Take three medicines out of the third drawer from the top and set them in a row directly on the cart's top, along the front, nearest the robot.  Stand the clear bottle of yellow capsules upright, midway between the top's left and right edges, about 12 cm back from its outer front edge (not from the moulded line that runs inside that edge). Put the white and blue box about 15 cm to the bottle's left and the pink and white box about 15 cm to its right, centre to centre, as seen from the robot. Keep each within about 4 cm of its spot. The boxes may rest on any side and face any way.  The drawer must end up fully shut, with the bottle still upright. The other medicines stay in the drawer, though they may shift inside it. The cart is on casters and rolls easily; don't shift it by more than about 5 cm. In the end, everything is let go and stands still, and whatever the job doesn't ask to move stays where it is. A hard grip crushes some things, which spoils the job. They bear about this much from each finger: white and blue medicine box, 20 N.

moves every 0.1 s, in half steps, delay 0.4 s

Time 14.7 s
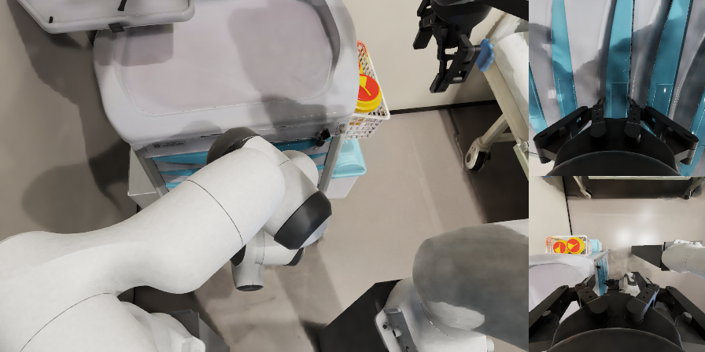C562 R563618359500600500510500401085e577535241 L480766385489517598497401517041e500637316

L496502502493496502490
L496502502494496500490
L496502502
L496502502
L496502502
L496502502
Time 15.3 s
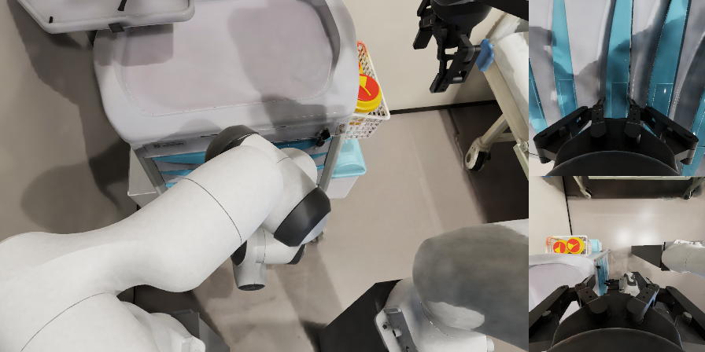C562 R563618359500600500510500401085e577535241 L480766385487518598498402517041e499636317

L496502502
L496502502
L496502502
L496502502
L496502502
L496502502
L496502502
L497498492
L499494483
L501494469
L502494453
L507494428
L510494400
L514494369
L519494346e539496463
L519494331
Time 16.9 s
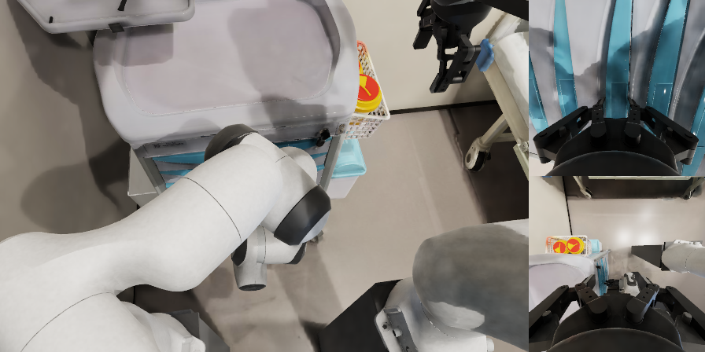C562 R563618359500600500510500401085e577535241 L480766384487518597498402518041e499636317

L520492324
L520492324
L519492328
L519492331
